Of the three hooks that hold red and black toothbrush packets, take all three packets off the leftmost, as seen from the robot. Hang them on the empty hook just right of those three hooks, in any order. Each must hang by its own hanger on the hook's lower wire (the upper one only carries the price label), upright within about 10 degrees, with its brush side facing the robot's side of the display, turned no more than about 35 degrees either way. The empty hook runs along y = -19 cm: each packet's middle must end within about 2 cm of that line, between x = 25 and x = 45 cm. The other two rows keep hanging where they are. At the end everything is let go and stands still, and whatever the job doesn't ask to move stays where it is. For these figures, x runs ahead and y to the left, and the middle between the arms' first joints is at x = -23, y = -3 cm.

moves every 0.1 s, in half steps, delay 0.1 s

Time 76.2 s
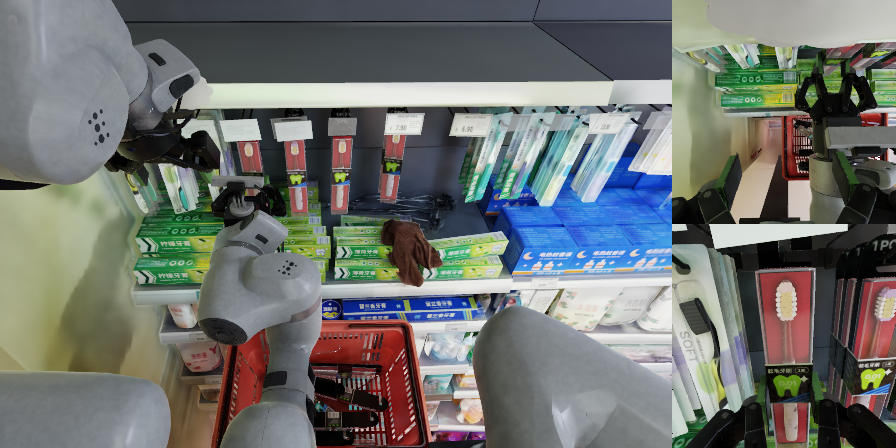C543 R461622413498499600600500502040e503618247 L441595374497589546600500506088e431547225

R534520466e524486464
R555542476e522498471
R575550487494502502490
R586546493494502500490
R570532494496502500490
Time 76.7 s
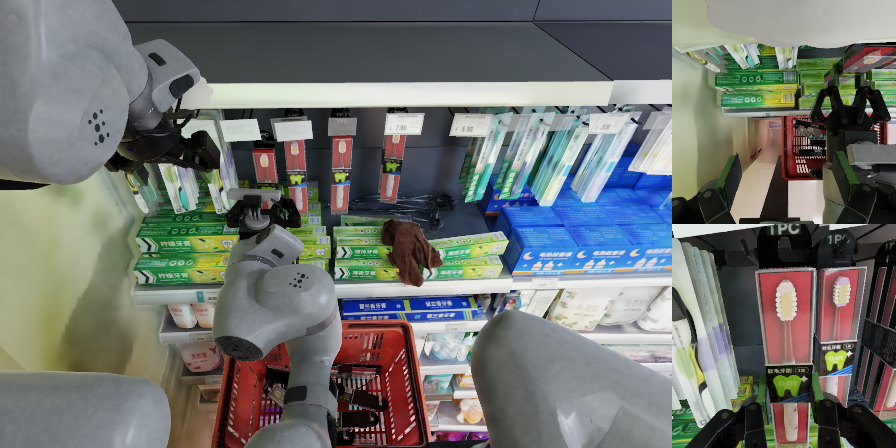C543 R469625408500499600600501500040e507619241 L441595374497589546600500506088e431547225

R570520494496504500490
R572512491498506500490
R568508492498506500490
R574510491496506500490
R578512493496506500490
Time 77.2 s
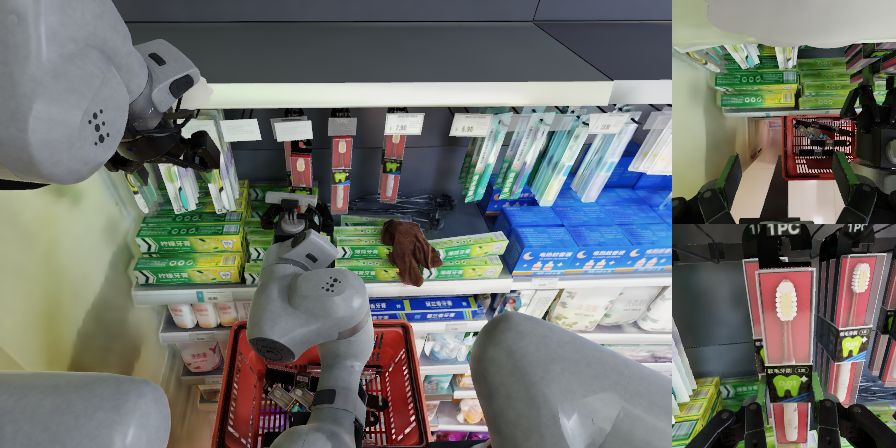C543 R488628409508498600600501492040e509620240 L441595374497589546600500506088e431547225

R570514494496504500490
R572518493494506502490
R572518495494508502490
R570518496494508502490
R566520496492508503490
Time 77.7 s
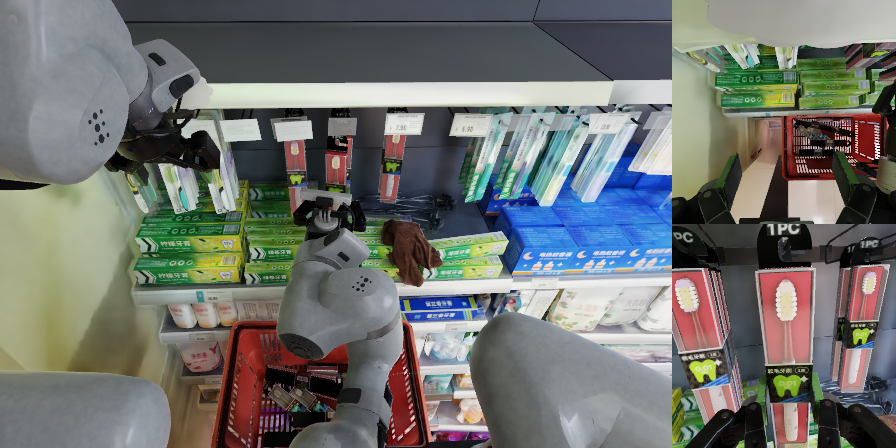C543 R503626410515497599599500485040e509620239 L441595374497589546600500506088e431547225

R560518498492506503490
R554518499490504503490
R546516499490502505490
R542516501488500505490
R538518502488500505490
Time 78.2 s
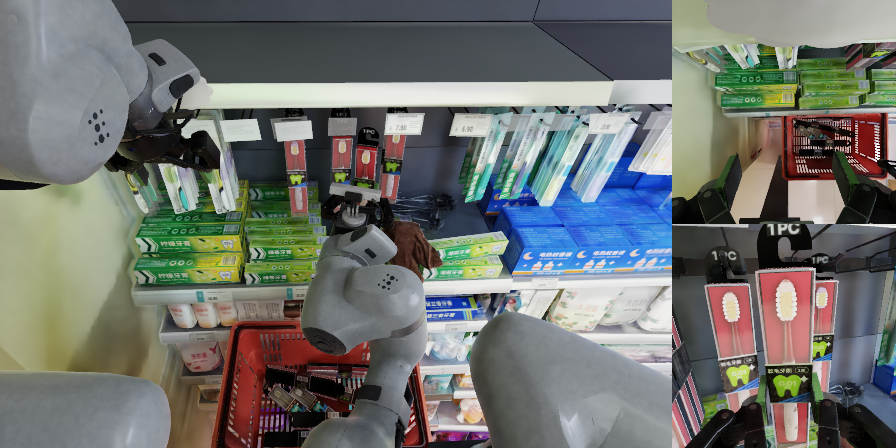C543 R518623410522495597597500478040e509621240 L441595374497589546600500506088e431547225

R534518504488498505490
R530520504486498505490
R526524504486498505490
R522526503486498505490
R516532503486496505490
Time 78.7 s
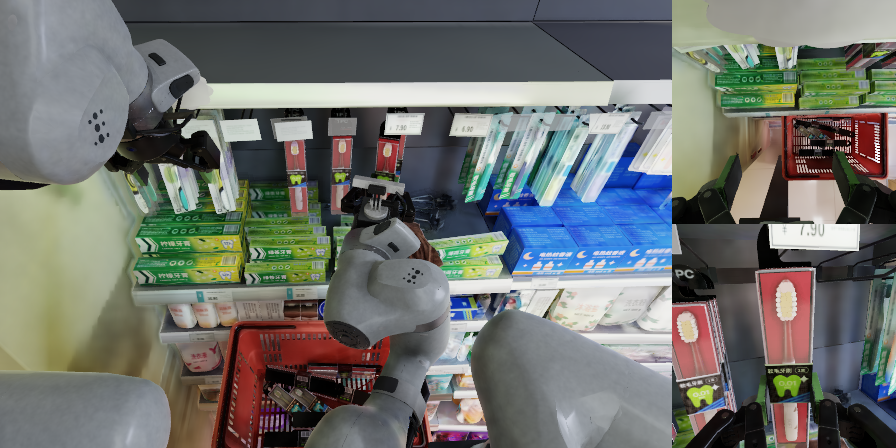C543 R528619410524494597597500476040e507621242 L441595374497589546600500506088e431547225

R506534502486496505490e471446520
R504534502486496505490e471442522
R506534502486498505490
R508534501485498509490
R506534502485500511490
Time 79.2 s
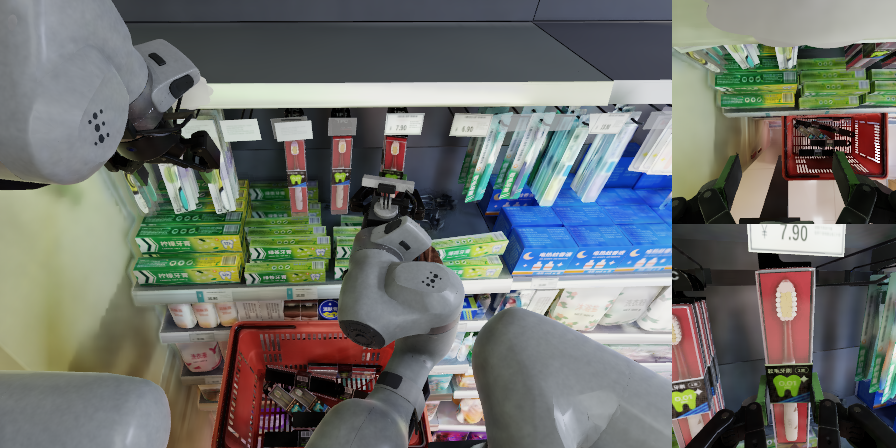C543 R531618411522492597597497477040e505622245 L441595374497589546600500506088e431547225

R506534504485500513490
R502536506483498511490
R498536504483498513490
R498536502483500513490
R496536498483500513490
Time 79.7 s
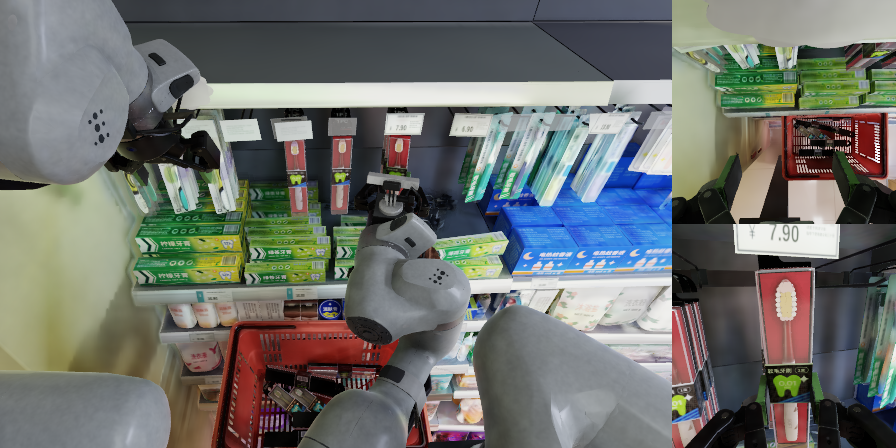C543 R533618413522492597597496478040e503622248 L441595374497589546600500506088e431547225

R494536496485500513490
R494536496485500515490
R494536496485500515490e478420507
R494536496485500515490
R494536496483502513490
R494536494483502513490
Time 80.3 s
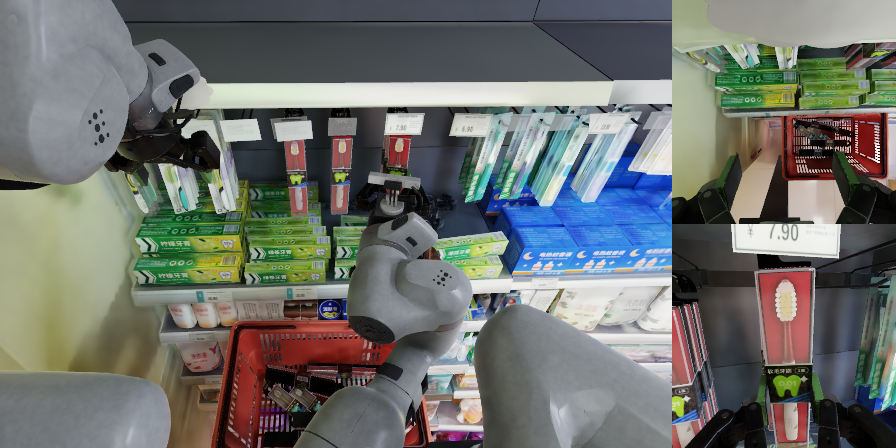C543 R533618413521492597598496478040e502621250 L441595374497589546600500506088e431547225

R493536490483502515490
R491536491485502513490
R493536490487500513490
R495536492489500509490
R499534492490500507490
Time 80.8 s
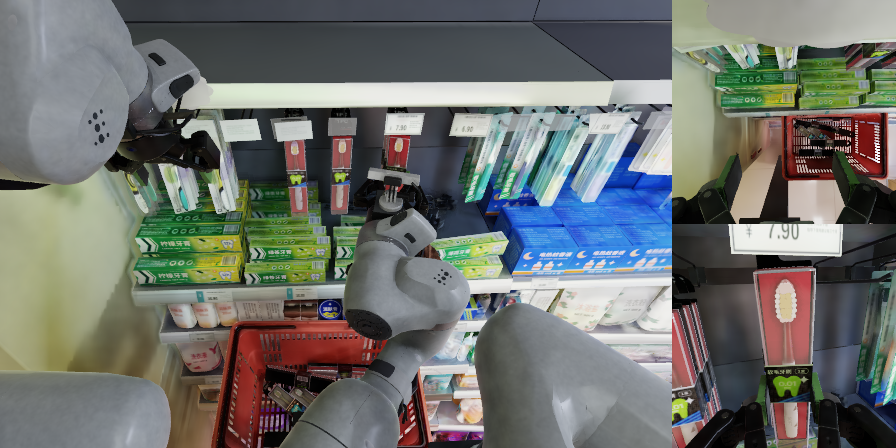C543 R533618413522496597598499478040e500615250 L441595374497589546600500506088e431547225

R498532494492500505490
R492530495492498501490
R488526497494498500490
R490520497
R490514499
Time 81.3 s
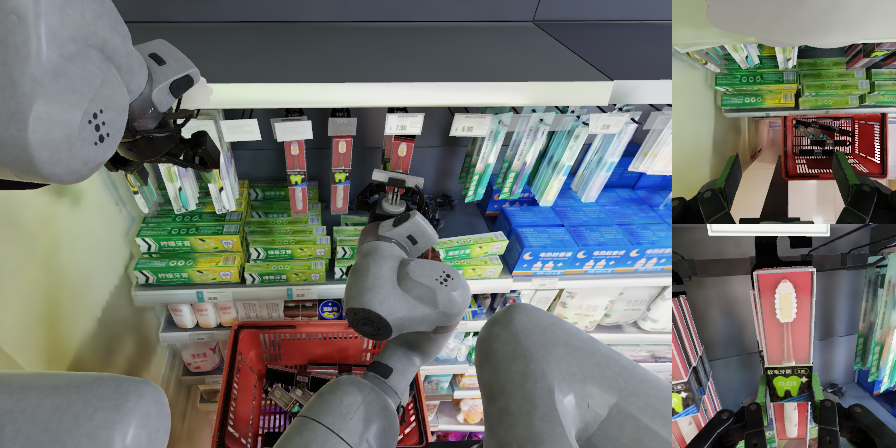C543 R534621412523500597597502477040e499611250 L441595374497589546600500506088e431547225

R490506499
R490502501
R492498501
R494496500
R498496500
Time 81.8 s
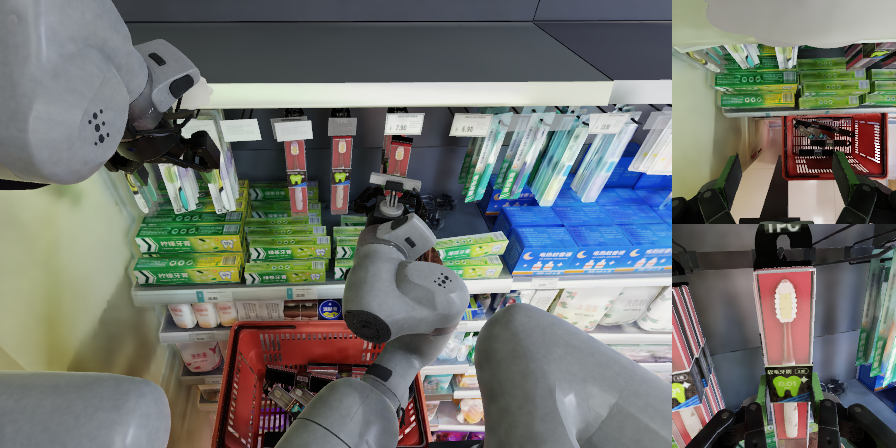C543 R533623412522501597597501478040e500610250 L441595374497589546600500506088e431547225

hold
R500496502
R502496502
R502496502
R502496502
R502494502
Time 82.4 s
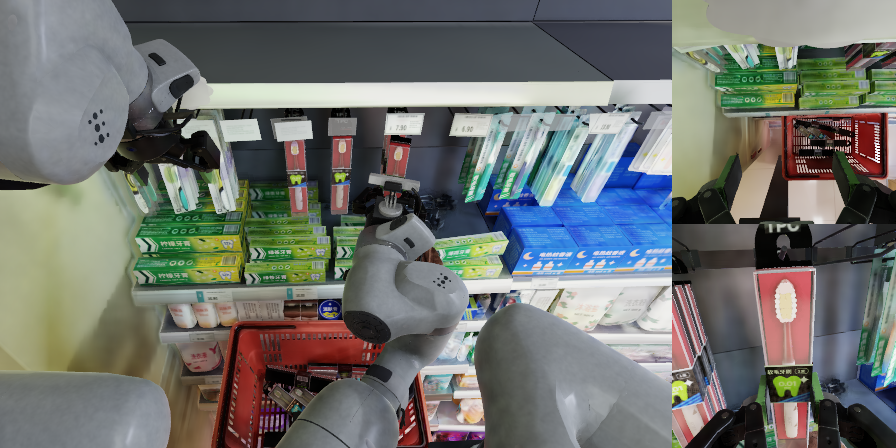C543 R532623412522501598598501478040e500610249 L441595374497589546600500506088e431547225

R502494502
R502494502
R502496502
hold
hold
hold
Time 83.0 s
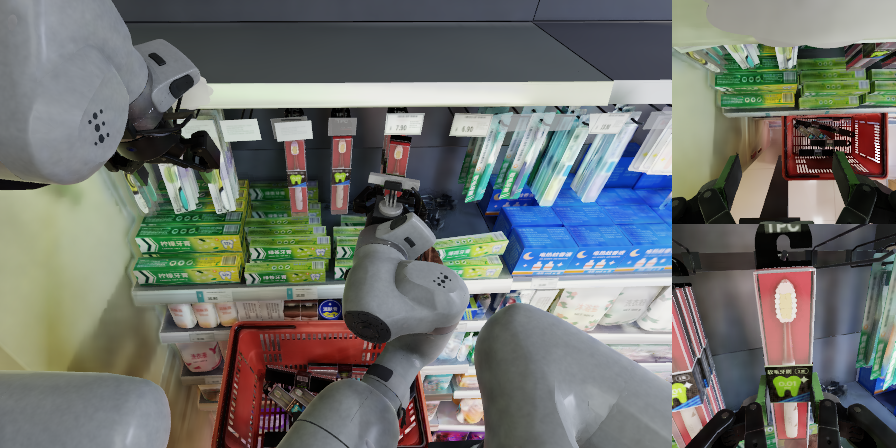C543 R533622412522500597597500478040e500611249 L441595374497589546600500506088e431547225

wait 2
R500500504
R505500508
R507498512
R509498517
R507498520
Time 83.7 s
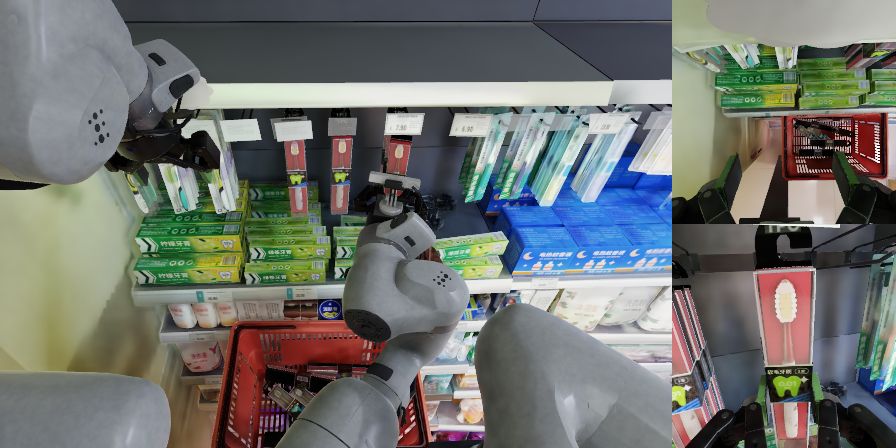C543 R533622413523500597597500477040e499611250 L441595374497589546600500506088e431547225

R505500522
R501504522e475482544
R499504522e475480544
R499506522
R499510522
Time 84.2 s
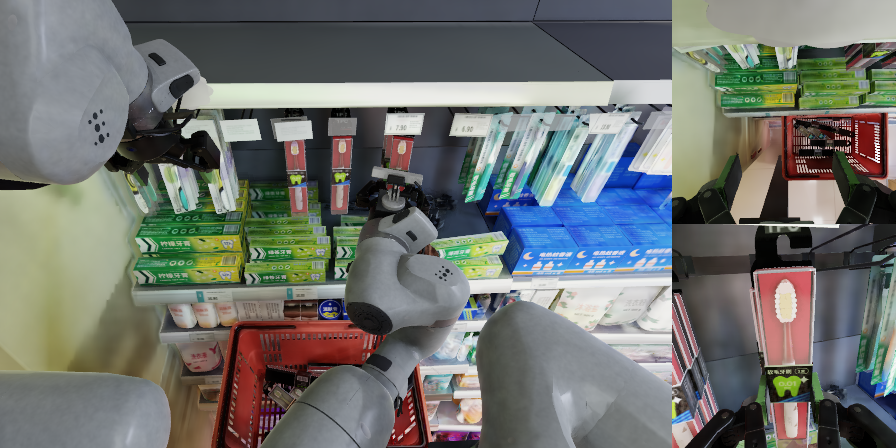C543 R534621415523500597597501477040e497611254 L441595374497589546600500506088e431547225

R499512520
R499512518
R499510514
R501508510e486478527
R500504506e487478523
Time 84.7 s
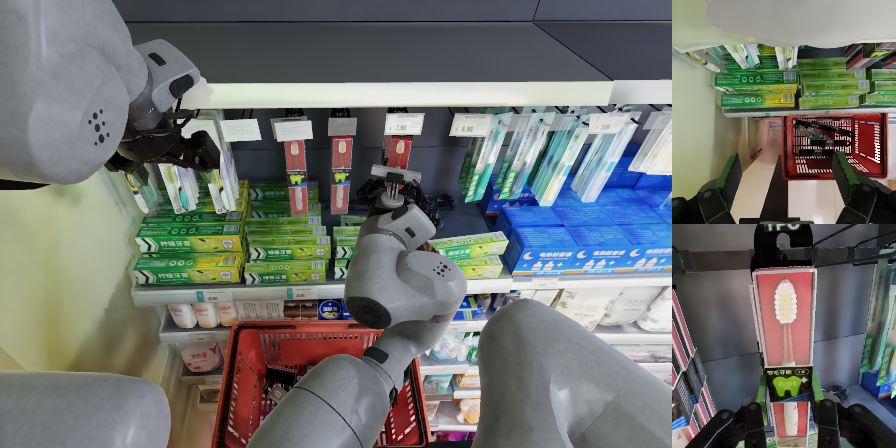C543 R534622418523500597597501477040e495611258 L441595374497589546600500506088e431547225

R500504504
R500506502
R500506502
R500506500
R500506500
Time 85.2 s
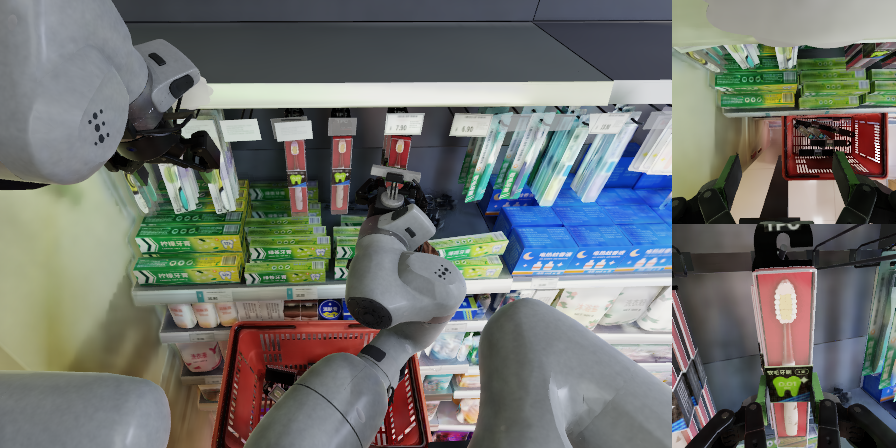C543 R534622419522499597597501478040e494611259 L441595374497589546600500506088e431547225

R500504500
hold
hold
hold
R500496500
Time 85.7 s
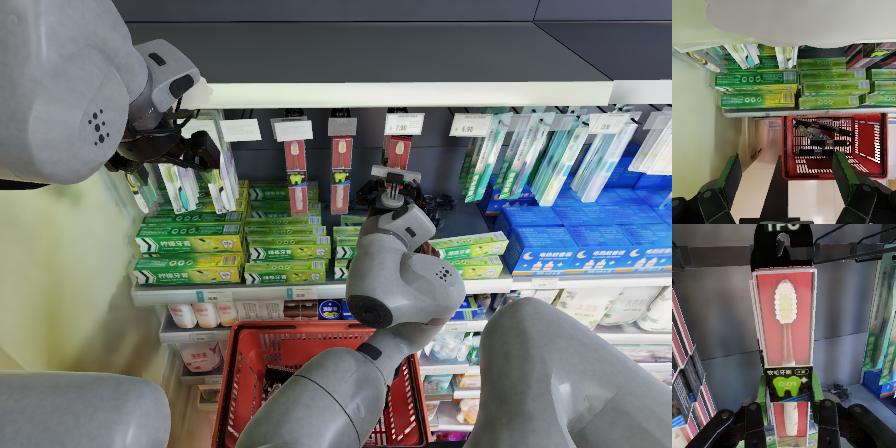C543 R534624419522501597597501478040e494608261 L441595374497589546600500506088e431547225

R500494500
R500494500
R500494506
R499494510
R499498516
R499502522
R500504530
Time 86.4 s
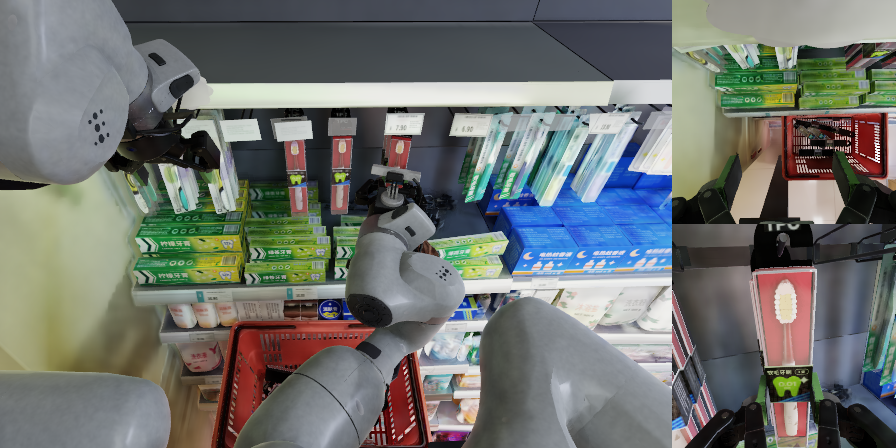C543 R534624419522501597597501478040e493607262 L441595374497589546600500506088e431547225

R500504536
R500506534
R502506530e487508541
R501506520e492510529
R501504512
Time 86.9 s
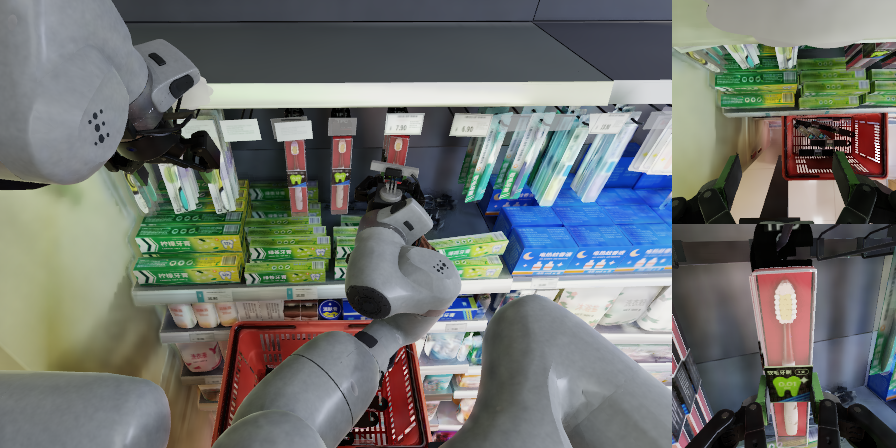C543 R534624424522501597597501478040e491607267 L441595374497589546600500506088e431547225

R500506506
R498508502
R498508500500500500522
R498506500500500500522
R500504502500500498522
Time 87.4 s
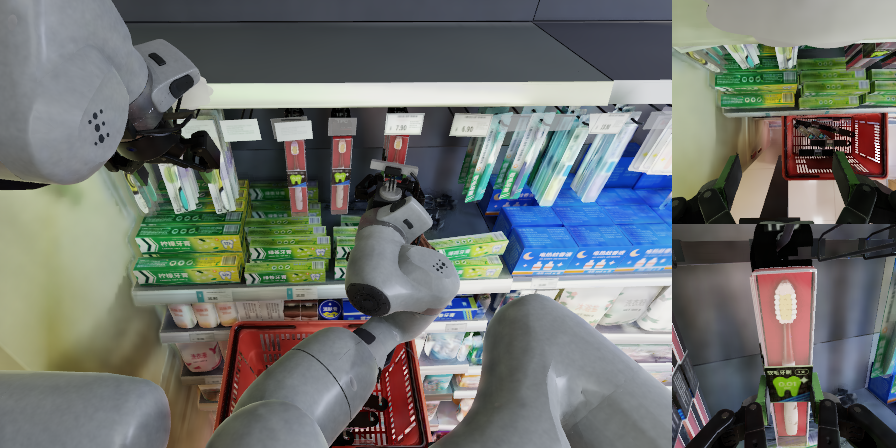C543 R534625425523501597597501477043e491608269 L441595374497589546600500506088e431547225

R500500502502500498515
hold
hold
hold
hold
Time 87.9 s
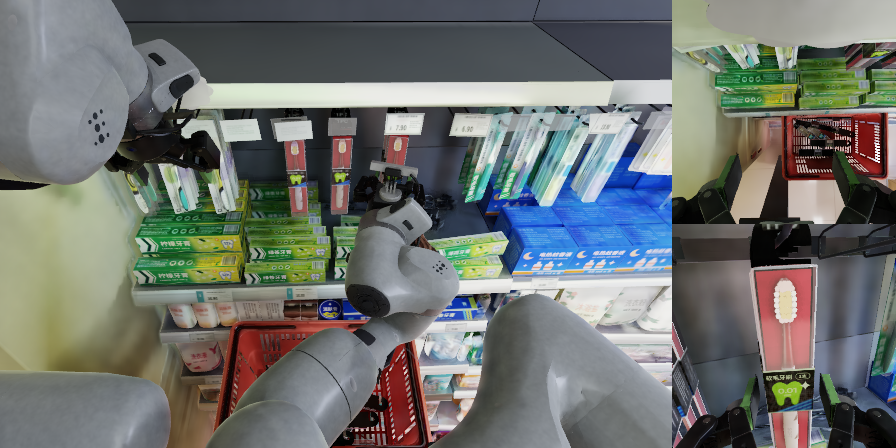C543 R534625425522501597597501478062e491608269 L441595374497589546600500506088e431547225

hold
hold
hold
hold
R499502486
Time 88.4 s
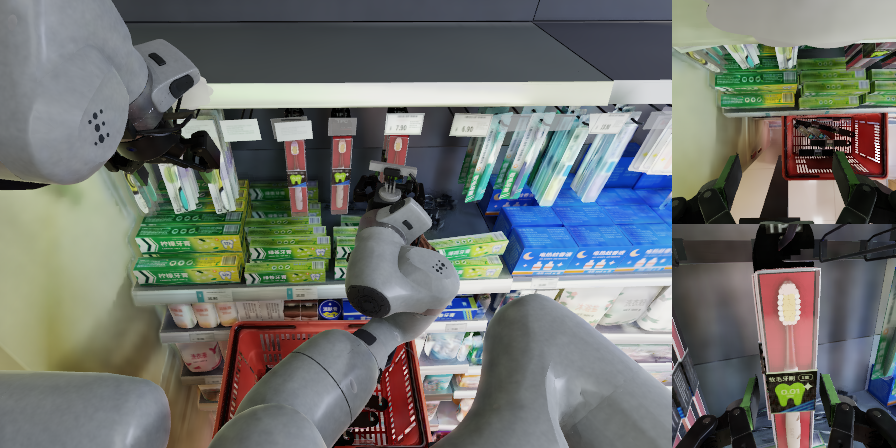C543 R534625425522500598598500478062e491610269 L441595374497589546600500506088e431547225

R496502470
R492504444
R491502418e543494393
R498510402492504501500e556474370
R505520397484510501500
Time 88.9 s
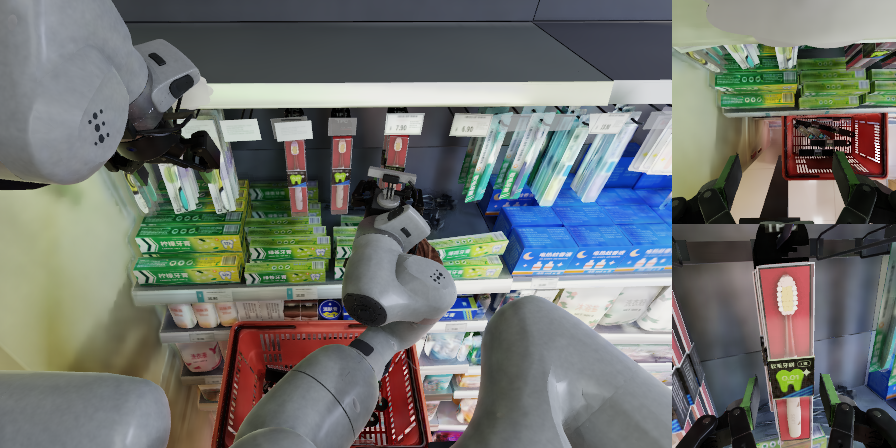C543 R533626422523500597597502477062e492610264 L441595374497589546600500506088e431547225

R517534415472518504500
R526544434462524508500
R533558450455526511500
R538566464449526515500
R542576471443522520500
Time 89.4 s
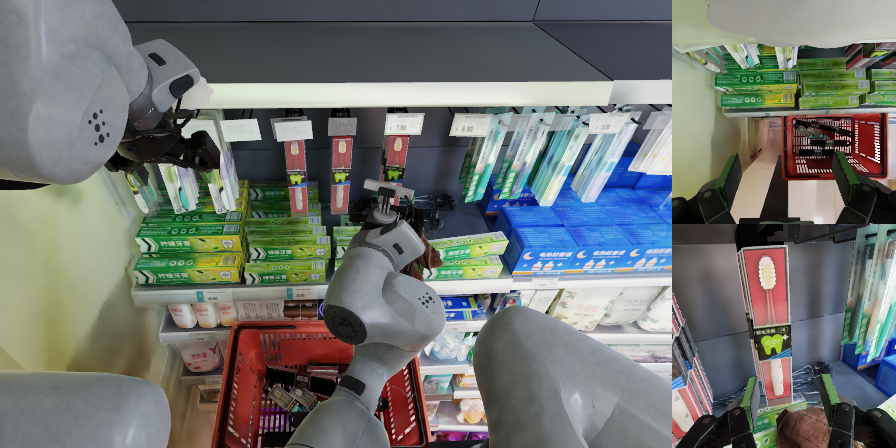C543 R535630410534511593594501465062e502605246 L441595374497589546600500506088e431547225

R543584475441518522500
R533574480451512517500
R533572482455506517500
R529566484459502515500
R523560486463498514500
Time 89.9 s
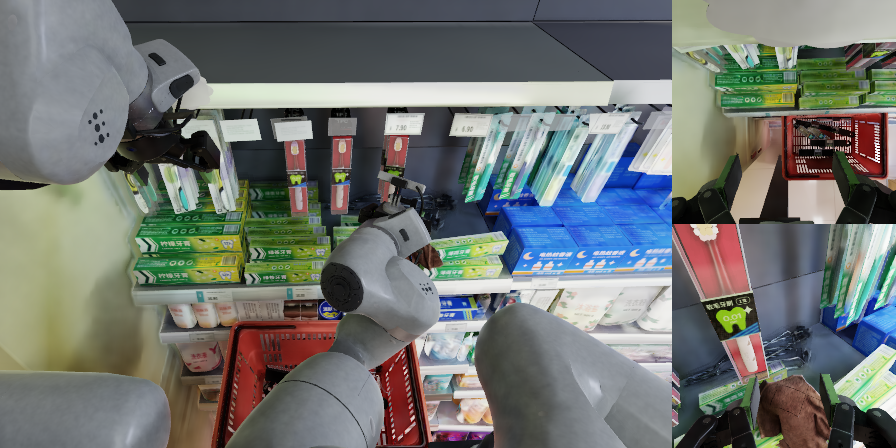C543 R541639408542535584590501455062e500583253 L441595374497589546600500506088e431547225

R521554487467496512500
R515546485473496512500
R511542483475496510500
R507538482476494508500
R505536484478494507500
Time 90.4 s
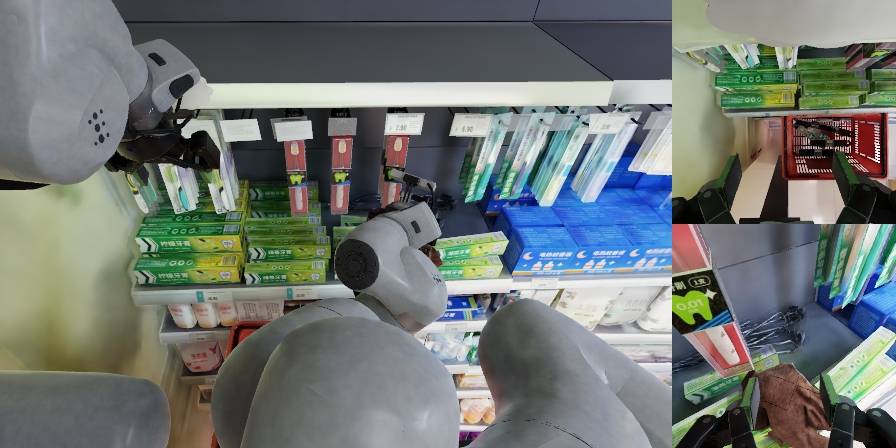C543 R545645408541547578589500454062e501568264 L441595374497589546600500506088e431547225

R507536484478494507500
R509536485479494509500
R505530486480494507500
R501526486482494507500
R497522484486492505500
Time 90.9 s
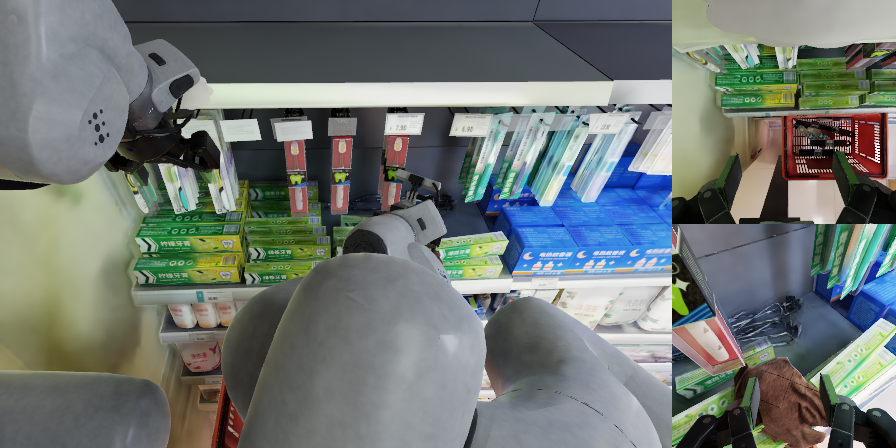C543 R547647408540552575589500454062e502561269 L441595374497589546600500506088e431547225

R493520484488492503500
R495518484488492503500
R495518484490494503500
R497516486490494503500
R495514488492496505500
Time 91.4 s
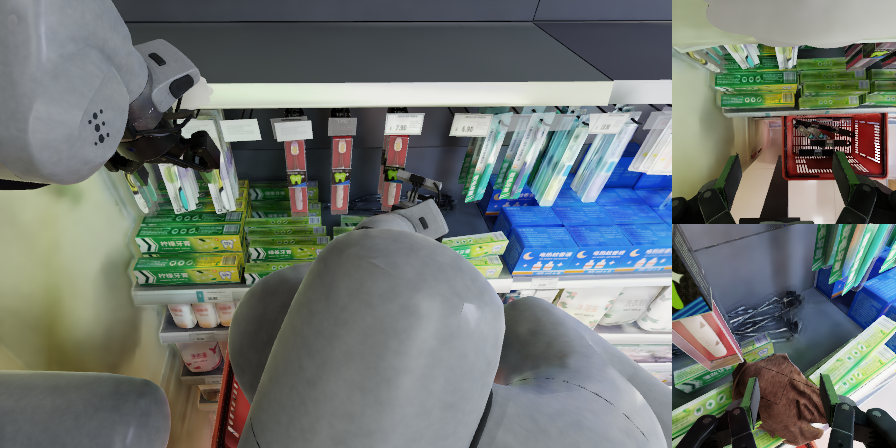C543 R547649408538555575589499455062e503558271 L441595374497589546600500506088e431547225

R495510492494498504500
R496506496
hold
hold
R500496504
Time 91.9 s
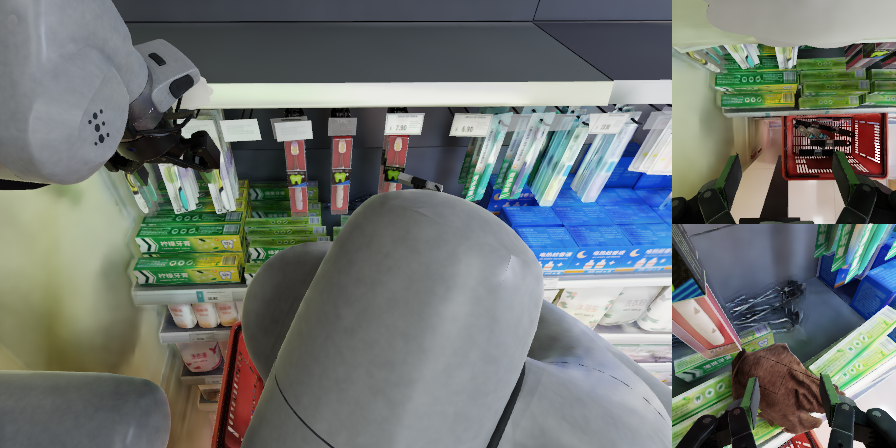C543 R546651406535559573590500456062e506554273 L441595374497589546600500506088e431547225

R502496504
R502496504
R502496504
R502496504
R502496504
R502496504
R501502508502500498521
R501510512502500498521
R499526516502500498520
R495538522502500498507
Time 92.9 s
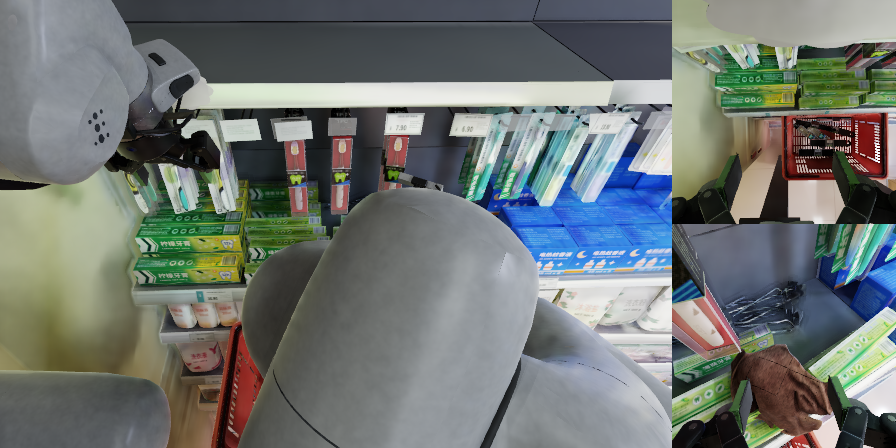C543 R546651406535558573590499457079e505554274 L441595374497589546600500506088e431547225

R496544524
R496542524
R495530518
R493526516504504504500
R491522513504504504500
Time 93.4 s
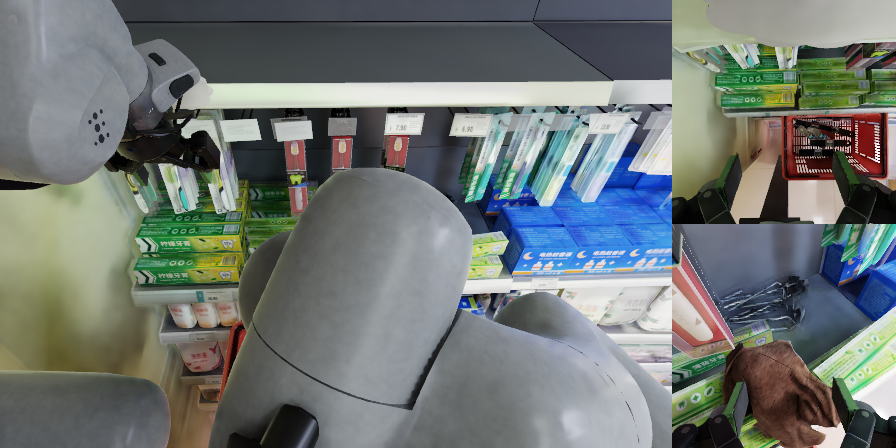C543 R547657409536558573591497458083e501557282 L441595374497589546600500506088e431547225

R491520509
R492520506
R494522506
R494520504
R494518502
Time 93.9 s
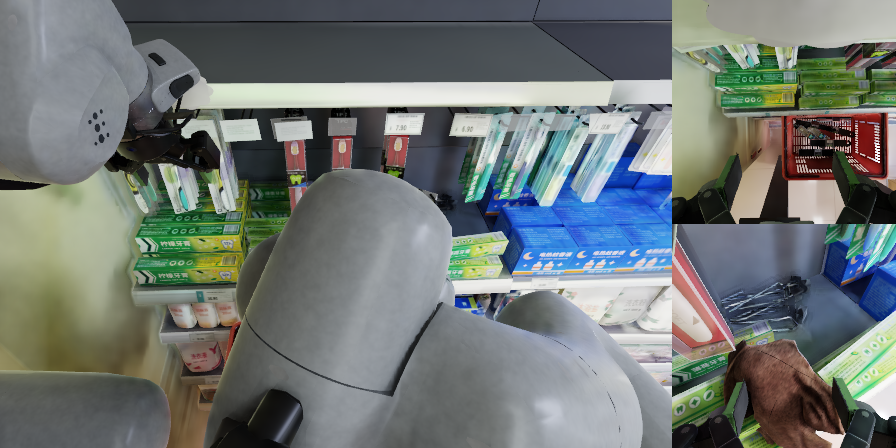C543 R547659411536557574591498458083e500559285 L441595374497589546600500506088e431547225

R494516500500504504460
R494516500500504504460
R494516500500504504460
R502520496498506502466
R503530490494506502480
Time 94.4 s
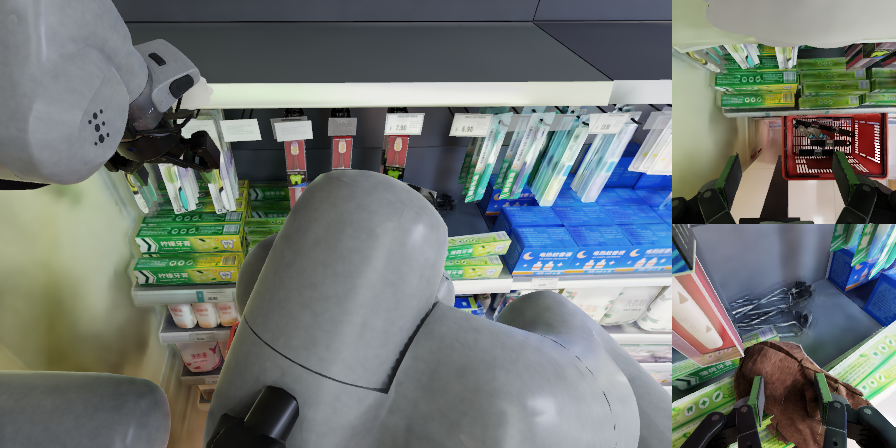C543 R546657412535555576591500459047e499560285 L441595374497589546600500506088e431547225

R499532488494506502489
R497530488494506502500
R495528488494506502500
R495526490494504502500
R495526490494504502500e498502504
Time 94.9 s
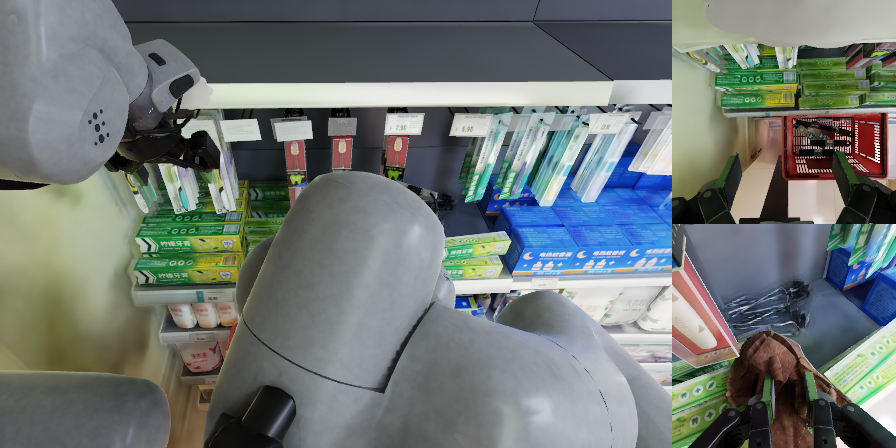C543 R547658412535555575591499458032e499560285 L441595374497589546600500506088e431547225

R495524490496504504500
R495524490496504504500
R495524490496504504500
R493518490496504504500
R493512490496504504500
R491508491496504504500
R491504491496504504500
R491504491496504504500
R491504491496504504500
R491504491496504504500
R491504491496504504500
R491504491496504504500
R491504491
R492504493
R492504497
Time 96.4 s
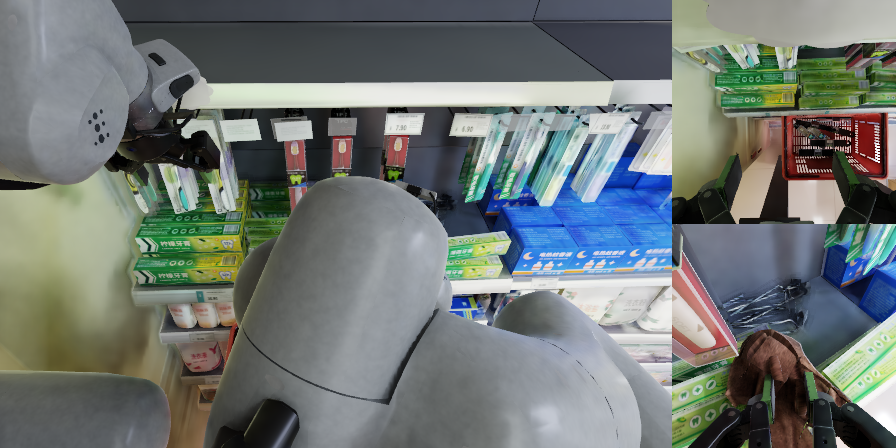C543 R547658412537556574590499456032e499560284 L441595374497589546600500506088e431547225

R494504498
R494504498
R494504498
R496504498
R496504498
R496504500
R496504500
R496504500
R496504500
R496504500
R496502500
R496502500
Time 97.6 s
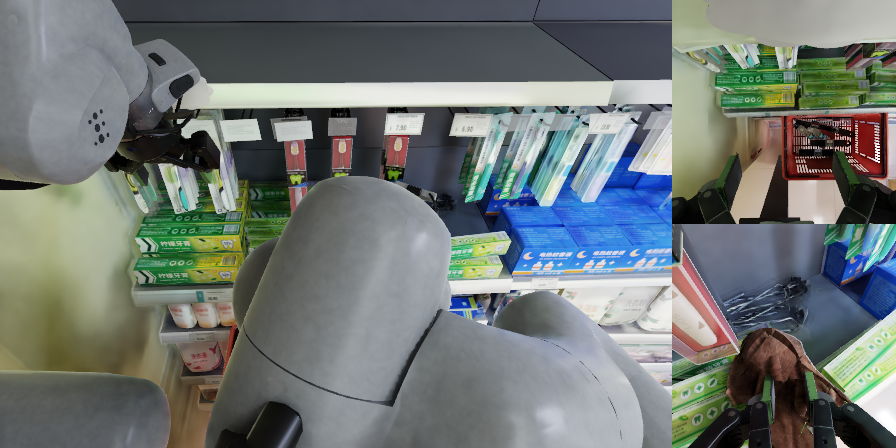C543 R546658411536557574590500456032e500559283 L441595374497589546600500506088e431547225

R498502500
R496494498
R496486496
R495474492
R495462490
R505454490
R517446489
R542450491504500498488
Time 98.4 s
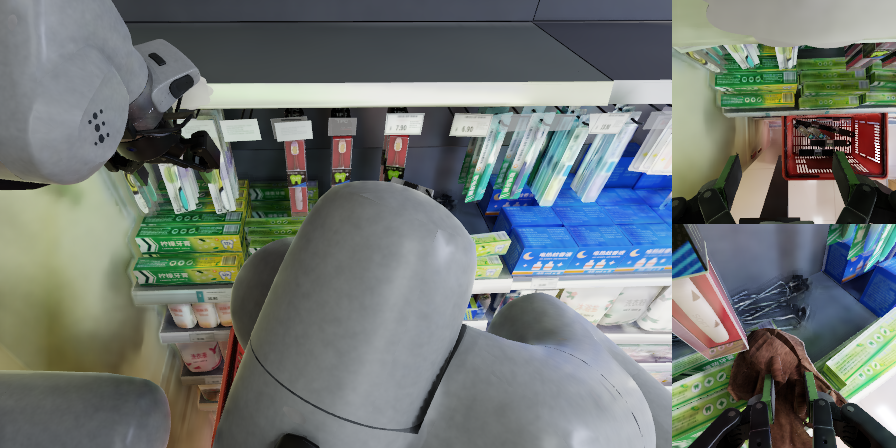C543 R544656410536559572590500456032e502557279 L441595374497589546600500506088e431547225

R558458496504502498488
R556468498504502496489
R552472503504502496491
R548474505506500496491
R547474507506500498492
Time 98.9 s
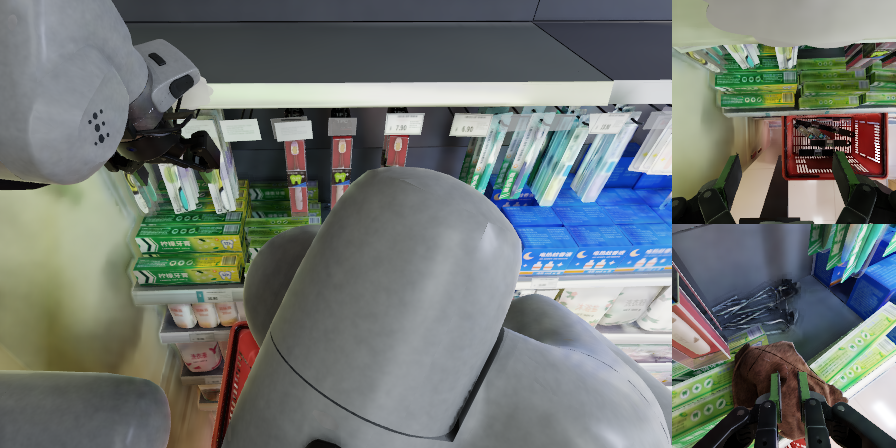C543 R549653408538560571589499454015e505553278 L441595374497589546600500506088e431547225

R545474509506498498500
R541472511506498498500
R537474512506498498500
R537474512506498498500
R535474510506498496500
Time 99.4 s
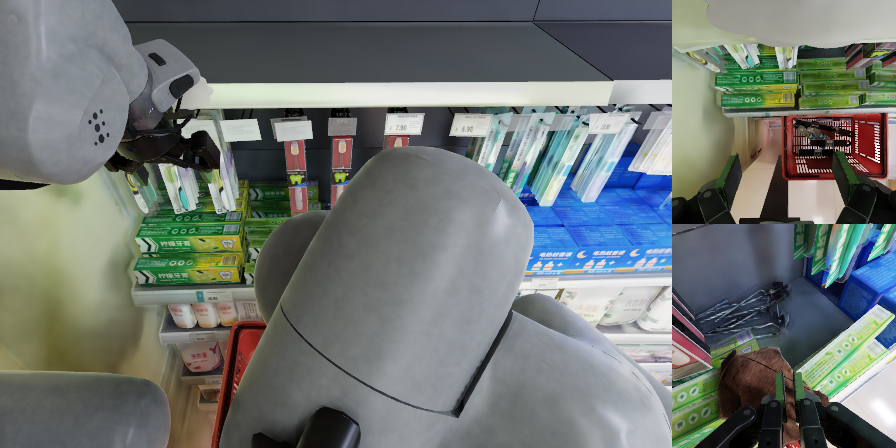C543 R554652407539560570588500452011e506552280 L441595374497589546600500506088e431547225

R531476510506496496500
R525476510506496496500e506488524
R521476511506496496500
R519478511506496496500
R515480513508496497500
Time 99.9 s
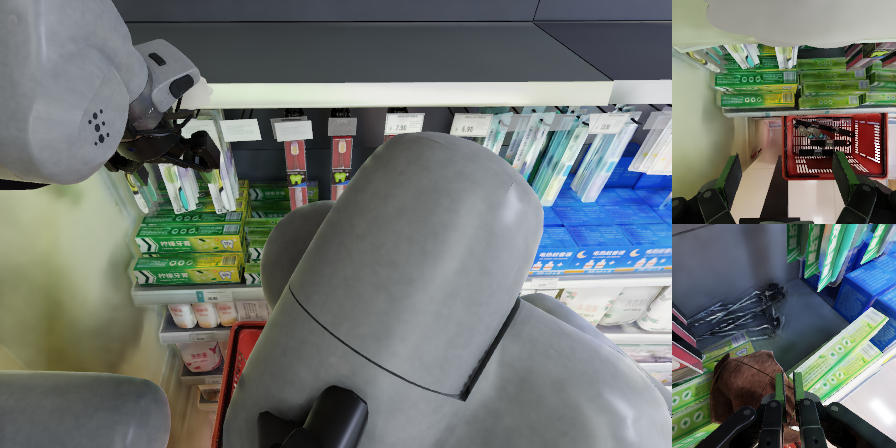C543 R556651407539560570588499452011e507550282 L441595374497589546600500506088e431547225

R515478513508496497500
R517482511508498495500
R514488505
R506494502
hold
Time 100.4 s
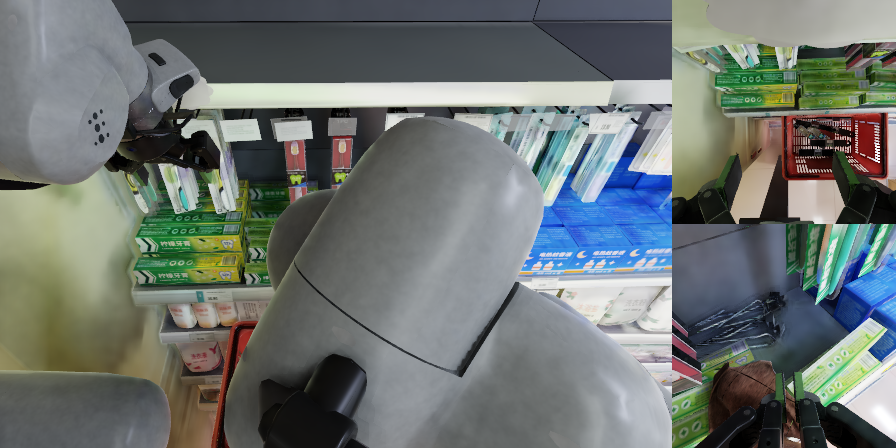C543 R558649409539558572588499453011e507549284 L441595374497589546600500506088e431547225

hold
hold
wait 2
R506504502500504506494
R512512505501508512494
R521522509502516524492
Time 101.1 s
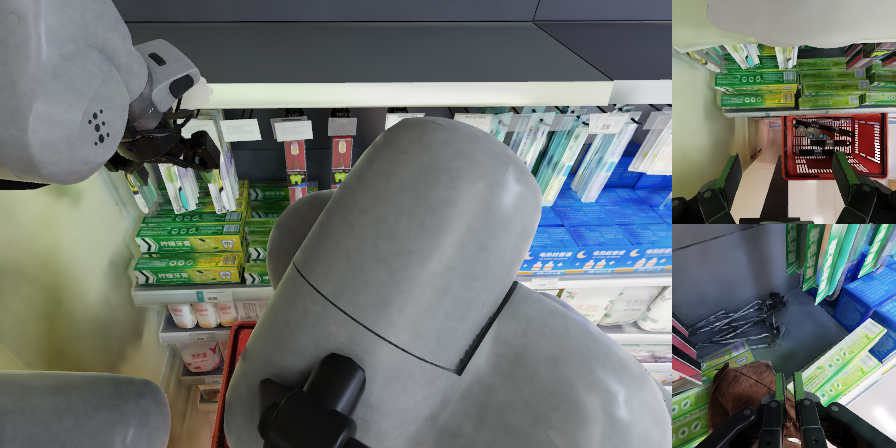C543 R558649409539557572588499453008e507549286 L441595374497589546600500506088e431547225

R527534514502522534500
R527542516502524538495
R521544521503524540500
R508542524502518532500
R496540526500512524500
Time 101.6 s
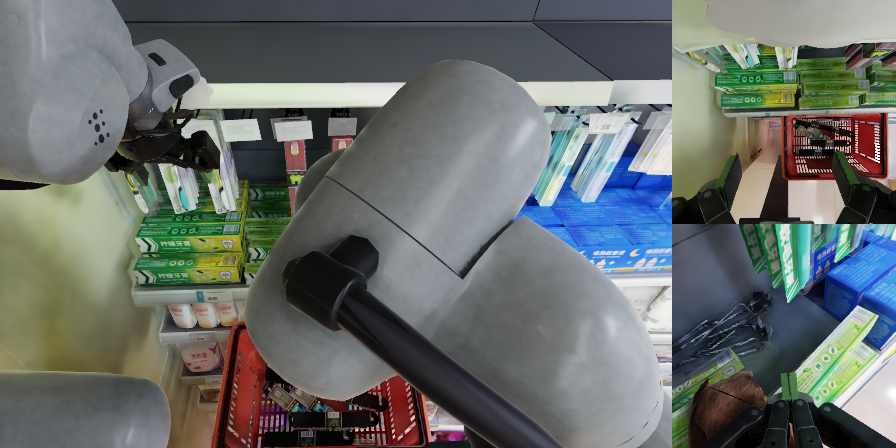C543 R566654409540561569581512443001e510545297 L441595374497589546600500506088e431547225

R486538525499506518500
R481538523501502512500
R475530518501500510500
R471522516501500508500
R467514514
